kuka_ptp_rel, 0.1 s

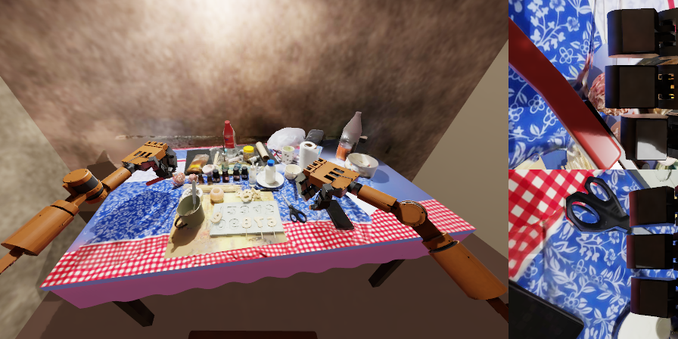R joints 139 -49 -126 -88 88 26 -34, 581 -233 126, -15 -2 -99, -97 21 14, 42, tips -133 -54 130, -143 -102 130, -120 -130 128, -97 -155 115. L joints -131 -47 -60 71 38 12 87, 771 411 126, -4 -18 -98, 89 43 -11, 16, tips -133 66 123, -122 93 115, -89 111 114, -65 134 105. Torso joints 470. Base. Camera 82 -1 637, 82 0 -57, 0 -100 1

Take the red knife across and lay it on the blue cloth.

R: GRIP(41.3)
L: PTP_REL {A1 1.16, A2 0.70, A3 -1.51, A4 -2.62, A5 0.40, A6 4.78, A7 4.19}
L: GRIP(14.7)
